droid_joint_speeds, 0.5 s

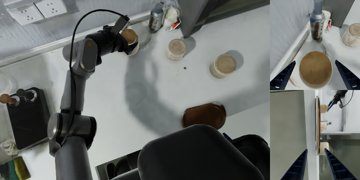R joints 46 -32 20 -53 167 92 9, 20 -341 4, 98 17 -9, 9 2 100, 42. L joints -69 14 -25 -41 -104 -55 -36, 574 -83 111, 32 -72 -61, -91 -40 0, 97. Camera 172 30 919, 20 -7 -98, -34 -94 0

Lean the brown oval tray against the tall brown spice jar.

[-0.13, 0.07, 0.00, 0.10, -0.01, 0.07, 0.01, 0.60, 0.15, 0.19, -0.02, -0.45, -0.06, -0.12, -0.26, 0.03]
